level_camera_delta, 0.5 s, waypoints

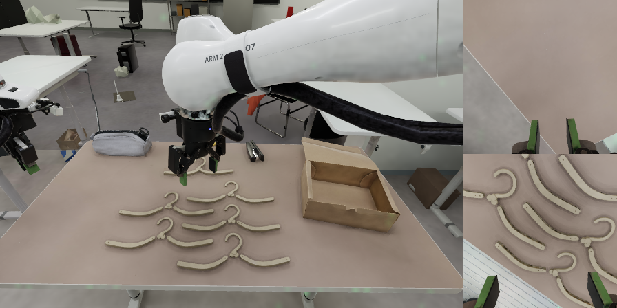R -70 394 422, -5 99 -13, 73 12 67, 81. L -503 394 447, 0 100 0, 86 0 -50, 29. Camera 577, 2 60 80, 100 -3 0

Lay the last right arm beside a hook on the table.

R499417543511579490501 L500501500500500500499
